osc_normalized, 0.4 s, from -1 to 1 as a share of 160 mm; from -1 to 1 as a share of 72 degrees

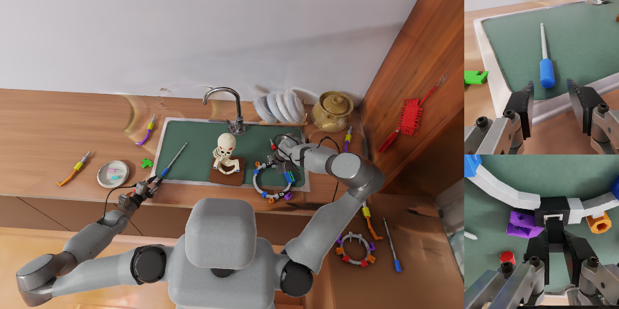R 578 -182 52, 37 21 -90, -34 94 8, 17. L 456 369 25, 87 -38 -30, -40 -92 0, 31. Camera -163 -35 1227, 55 3 -84, 6 -100 0

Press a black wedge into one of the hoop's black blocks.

[-0.002, 0.010, -0.034, 0.000, 0.000, 0.000, 0.97, 0.000, 0.000, 0.000, 0.000, 0.000, 0.000, 0.36]
